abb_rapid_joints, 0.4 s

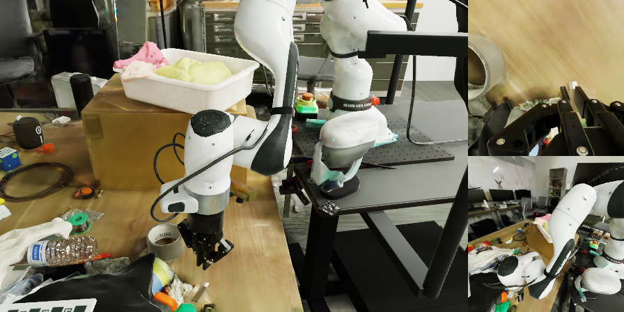R joints 32 48 12 -98 -24 145 12, 488 449 60, 7 -5 -100, -74 67 -8, 15. Camera 496 1032 659, -11 -86 -50, -99 13 0
MoveAbsJ [32.2,47.7,12.2,-97.8,-24.4,145.3,11.7], vmax, fine, tool0;
g_MoveTo 15.1;

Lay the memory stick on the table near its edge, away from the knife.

MoveAbsJ [29.7,52.0,16.5,-90.7,-22.6,140.7,2.5], vmax, fine, tool0;
g_MoveTo 29.2;
